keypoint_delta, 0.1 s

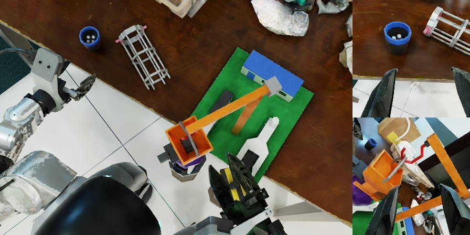R 73 722 95, -48 4 88, 53 -79 32, 45. L -208 916 325, 52 44 74, 85 -15 -51, 64. Camera 987, 0 97 24, 100 0 0

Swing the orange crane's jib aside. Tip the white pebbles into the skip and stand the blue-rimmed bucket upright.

R511482502520501513481489489 L493523523489508512476485512
